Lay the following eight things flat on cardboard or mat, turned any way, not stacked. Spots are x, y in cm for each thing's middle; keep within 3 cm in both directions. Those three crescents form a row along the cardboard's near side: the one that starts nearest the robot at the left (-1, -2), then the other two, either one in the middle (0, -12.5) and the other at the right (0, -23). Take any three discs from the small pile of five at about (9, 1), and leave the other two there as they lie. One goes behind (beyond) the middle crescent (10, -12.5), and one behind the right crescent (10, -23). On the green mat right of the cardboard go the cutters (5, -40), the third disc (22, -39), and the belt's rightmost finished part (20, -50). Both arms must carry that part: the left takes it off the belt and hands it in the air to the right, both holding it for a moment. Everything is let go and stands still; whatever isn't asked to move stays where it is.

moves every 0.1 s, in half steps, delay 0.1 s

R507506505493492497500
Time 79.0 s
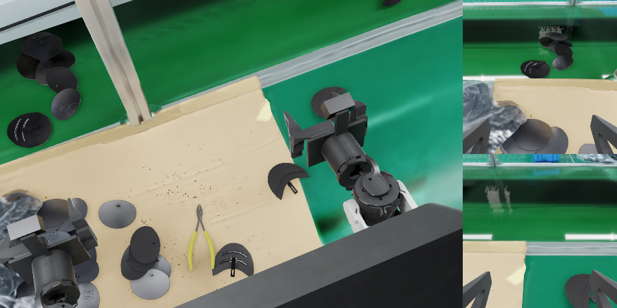C571 R535712347464534587593501538089e592702198 L424713299465537586593500538089e488702154

R511510509485484494500
R519512516481476488500
R523506524482474486500
R521508523480472485500
R523510522481472484500
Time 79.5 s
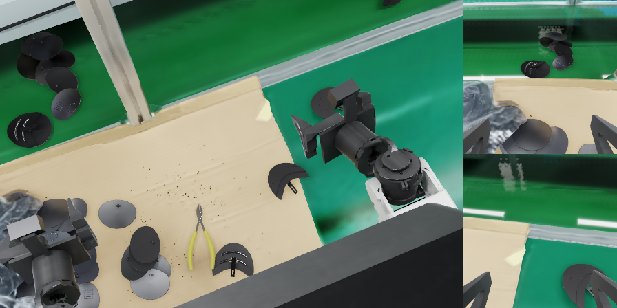C571 R538716348454550574585502552089e602703208 L424713299465537586593500538089e488702154

R523512522481472482500
R525512523482472480500
R525510523482472480500
R525510523482472480500e601454612
R527512524484472476500e603442619
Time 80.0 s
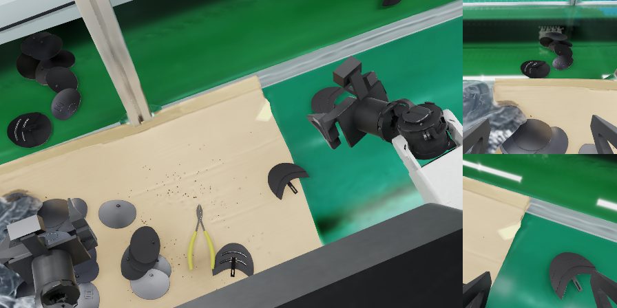C571 R544720352448568552572501569089e622699228 L424713299465537586593500538089e488702154

R529516520481468473500e604430626
R533518524480466470500e602416638
R539516531480464468500e600404648
R543516532480462464500e595390655
R549518533481460462500e586380660
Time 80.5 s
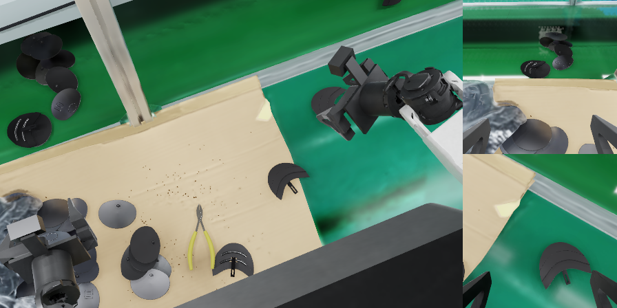C571 R547724355450580534558501582089e638688249 L424713299465537586593500538089e488702154

R552524536482460460500e573376661
R553526539484462459500e557380652
R550522537486468464500e541396629
R543516539492478473500e526424597
R533512537499486480500e512450565
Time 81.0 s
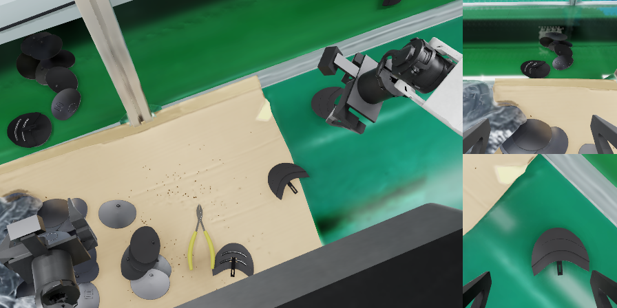C571 R551731356461591514539503592089e647673270 L424713299465537586593500538089e488702154

R517506528502494490500e504472538
R502506516
R494510504499498497500
R494514500
R495512502499496497500
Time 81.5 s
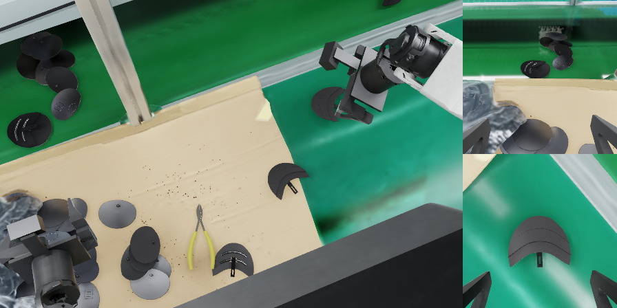C571 R555734361467594512534500594089e648667278 L424713299465537586593500538089e488702154

R494504504
R497496507
R497496503
hold
hold
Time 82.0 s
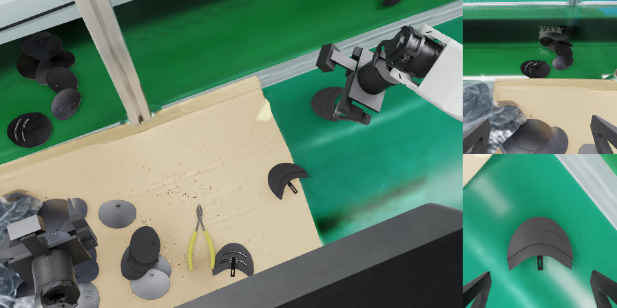C571 R555735361468594511533500594089e647668279 L424713299465537586593500538089e488702154

hold
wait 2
R496520499501498503500
R494536500501496503500
R494534498
R493528497
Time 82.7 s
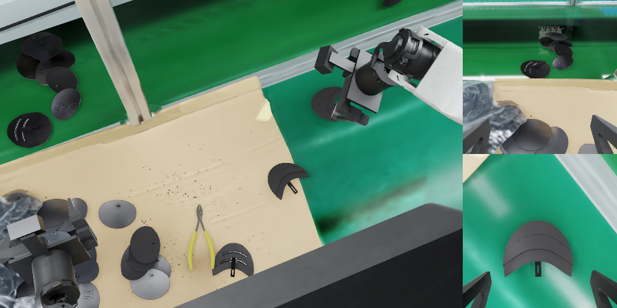C571 R554739361467594511531500595089e646669279 L424713299465537586593500538089e488702154

R492522503
R493518508e494502510
R495516507e497496512
R495512502
R498510506
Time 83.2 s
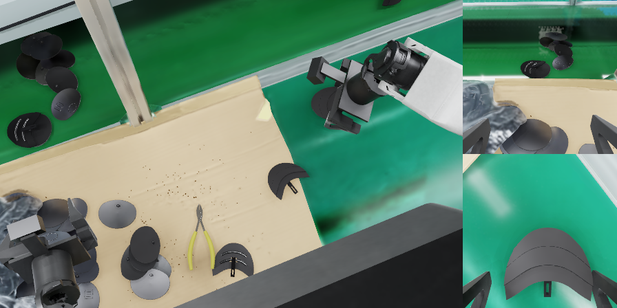C571 R552745360467594510531501595089e644671280 L424713299465537586593500538089e488702154

R496510509
R494512504
R493512501
R496508500500498500460
R499502502500498500460e501494507
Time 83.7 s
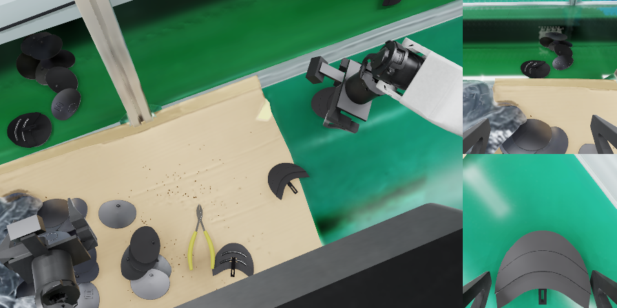C571 R551747362467594511531500595082e643672280 L424713299465537586593500538089e488702154

R500498504500500500460
R502498505502500501460
R504498501500500500460
R503502499500500500460
hold
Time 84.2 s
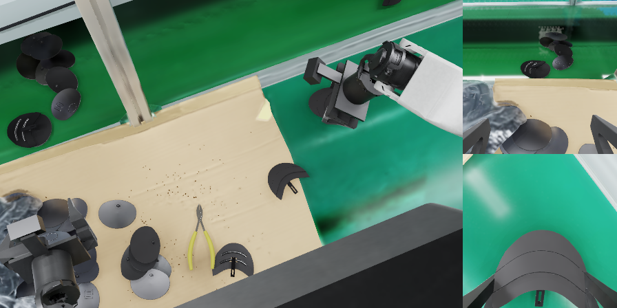C571 R550747362466594510530500595070e643672281 L424713299465537586593500538089e488702154

hold
hold
hold
R500476500
R500454500
R496438490501494498490
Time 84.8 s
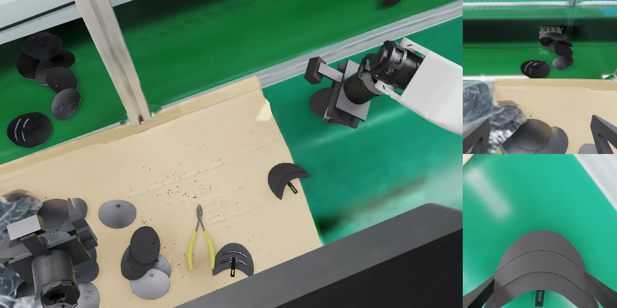C571 R551746361466594510530501595070e644670281 L424713299465537586593500538089e488702154

R491434479501486498490
R483454456502474501490
R481474445502466501490
R482492432501462498490e520460515
R478496431501460498490e516466515
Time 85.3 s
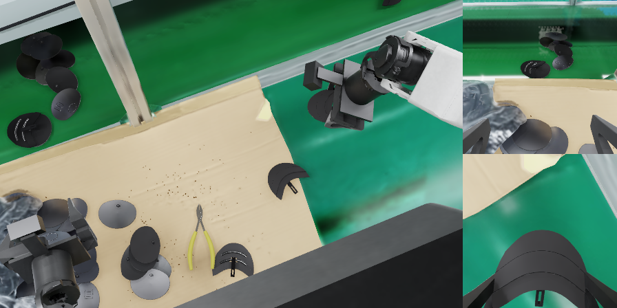C571 R547735352465594504512501599070e649663284 L424713299465537586593500538089e488702154

R476488441502460501490
R477484450504462501490
R478488443504462501490
R477494435502462501490
R475494434500462500490
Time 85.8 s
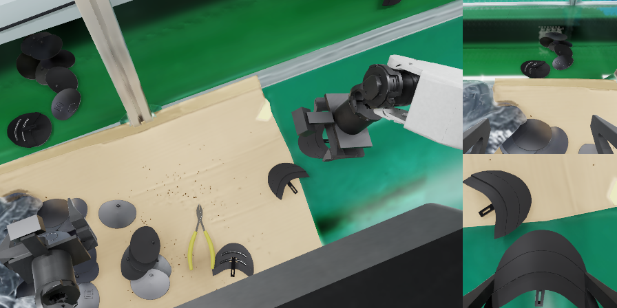C571 R542735335466594492478500598070e651657286 L424713299465537586593500538089e488702154

R474492436500462500490
R473490439502462501490
R471490439503462503490
R472492437501462503490
R473494433502462501490
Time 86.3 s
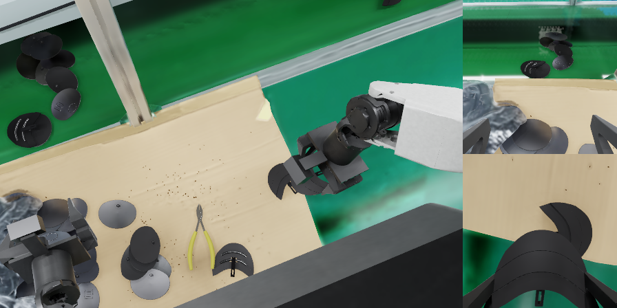C571 R538734318471594481447501585070e650657287 L424713299465537586593500538089e488702154

R469494433502462501490
R467492433501460503490
R468492435501460503490
R470492436501462503490
R468494435499462502490
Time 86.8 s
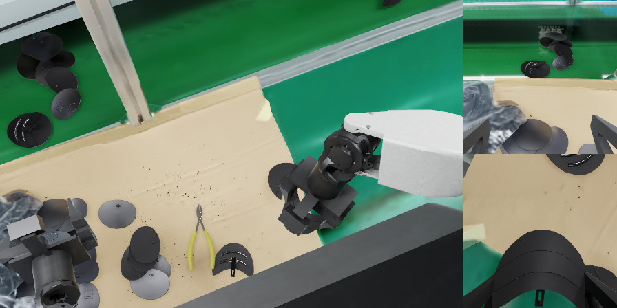C571 R533734301479594473422501563070e647661289 L424713299465537586593500538089e488702154

R469498438499464502490
R475498462501478503490
R481514477501486503490
R490528483501488503490
R491532485502488501490
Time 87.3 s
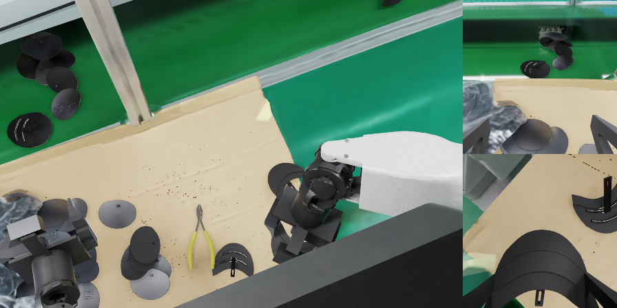C571 R528736290485594468410500544070e642666290 L424713299465537586593500538089e488702154

R491522485500492500490e487522490
R490518492e489520489
R494518493
R498518499
R496516499
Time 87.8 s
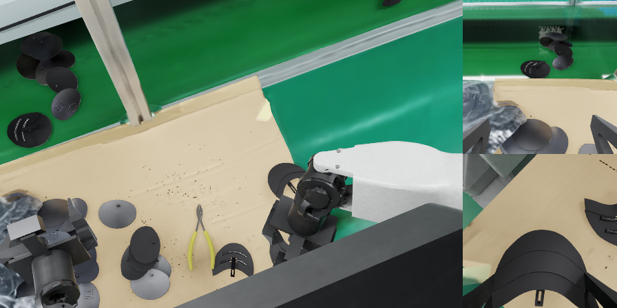C571 R528741288487594468408501540070e640670288 L424713299465537586593500538089e488702154

R496516499
R496516499
R496516499
R496510499
R496504499500500500520
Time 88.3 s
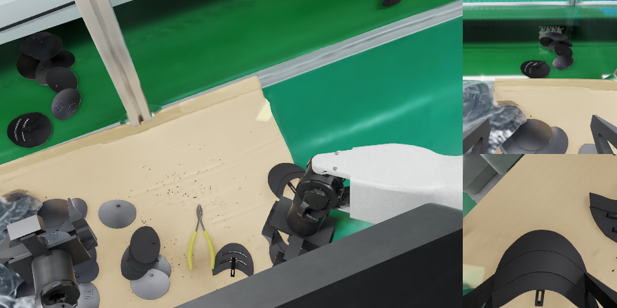C571 R528745288486594468408501540070e639671288 L424713299465537586593500538089e488702154

R496500499499498502520
R494500498501498503518
R496500499
hold
hold
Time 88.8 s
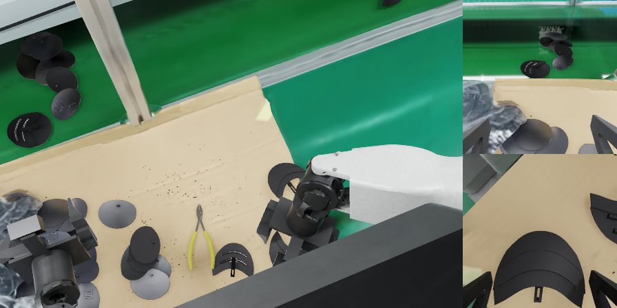C571 R527745288486594468408500540087e639671288 L424713299465537586593500538089e488702154

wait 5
R500478500
R500458500
R493442501501498498479
R484438513501496498479
R460456518500488500489
R441474517502482501500
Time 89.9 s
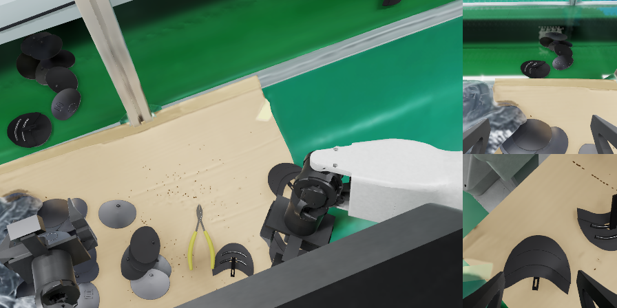C571 R526736287488594467407501536065e637671290 L424713299465537586593500538089e488702154

R424486517501480503500
R424488512501480503500
R428490518501480503500
R428490518501480503500
R428490518500480500500e420506554
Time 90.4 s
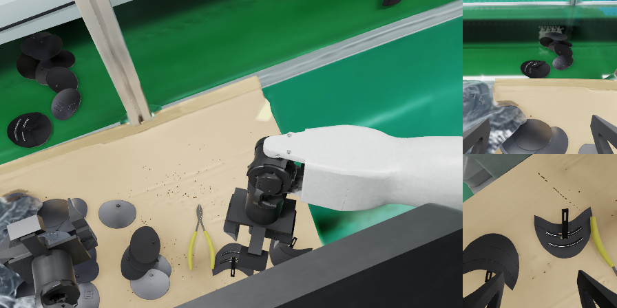C571 R510733290493594466402500520066e621678298 L424713299465537586593500538089e488702154

R428488518500480500500e418496560
R426484524502478501500e415490561
R423482529504480501500
R449484518501488503500
R460496508499490502500e456482534
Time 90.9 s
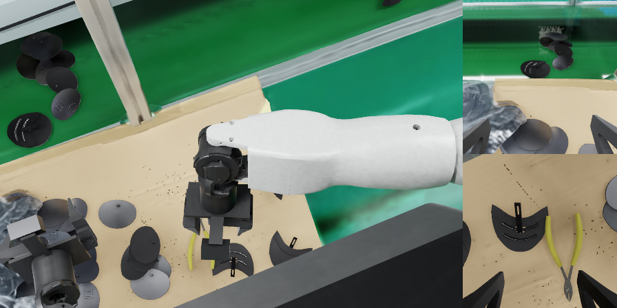C571 R494731294499594466400500504066e603678308 L424713299465537586593500538089e488702154

R467506502498488499500e459476537
R465504516503488499500
R461488521503494503500
R479500504
R493514495e489478522
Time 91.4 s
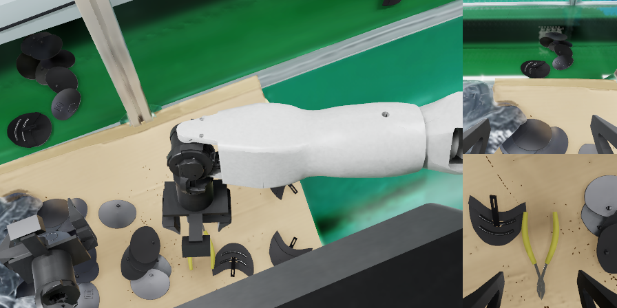C571 R486731295501594466400499496066e594676314 L424713299465537586593500538089e488702154

R500520494499498497500e492474525
R500510504
R491500516
R496508505
R496512499e495486513
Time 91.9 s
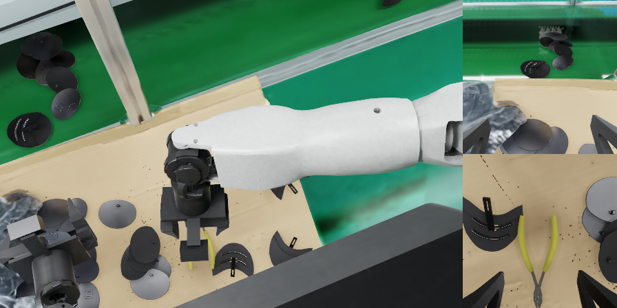C571 R486735294502594465400500495066e593674317 L424713299465537586593500538089e488702154

R499508497e495484513
R500498506
R495490513
R499496508
hold
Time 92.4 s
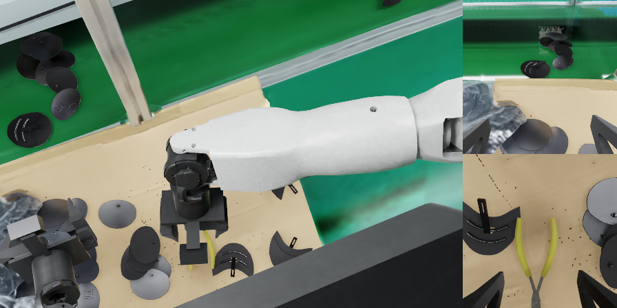C571 R485736293502594466400500494066e592672318 L424713299465537586593500538089e488702154

hold
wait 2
R505516498
R509530493
R509526493
R508526490
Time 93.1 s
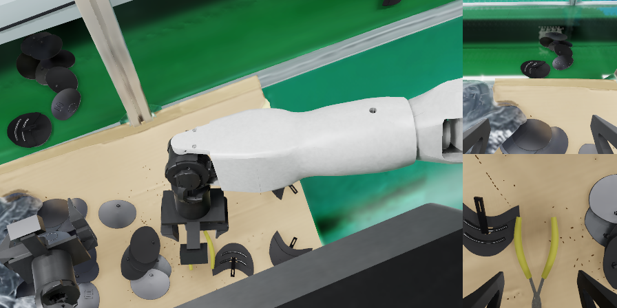C571 R486739293502594465400500495066e592673318 L424713299465537586593500538089e488702154

R501524492
R500524494e497500501
R500518494e499496504
R502514494
R496510500
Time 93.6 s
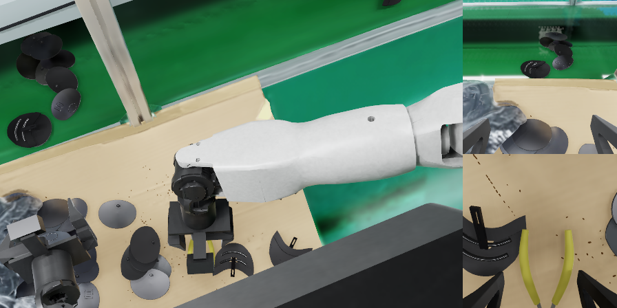C571 R488745290503594465400502495066e593674317 L424713299465537586593500538089e488702154

R494512498
R496514494
R499512493
R499508493501498503460
R500506496501498503460
